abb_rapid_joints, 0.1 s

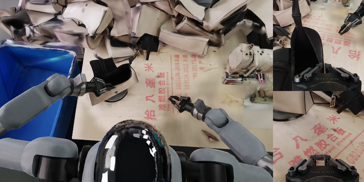R joints -75 22 -6 109 38 -8 -14, 371 -181 34, 49 61 -62, 78 -63 0, 18. L joints 58 -14 8 -118 -45 20 29, 374 120 147, 28 -71 -64, -93 -37 0, 8. Camera -2 1 1238, 32 0 -95, 6 -100 2
T_ROB_R: MoveAbsJ [-74.8,22.4,-5.9,109.1,38.1,-8.2,-14.4], vmax, fine, tool0;
T_ROB_R: g_MoveTo 18.4;
T_ROB_L: MoveAbsJ [57.7,-13.8,8.0,-118.1,-45.0,20.3,28.7], vmax, fine, tool0;
T_ROB_L: g_MoveTo 8.0;

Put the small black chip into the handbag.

T_ROB_R: MoveAbsJ [-75.9,18.8,-3.9,112.7,40.6,-8.2,-13.7], vmax, fine, tool0;
T_ROB_R: g_MoveTo 0.0;
T_ROB_L: MoveAbsJ [58.2,-14.5,8.6,-117.2,-44.3,19.5,28.2], vmax, fine, tool0;
T_ROB_L: g_MoveTo 41.7;
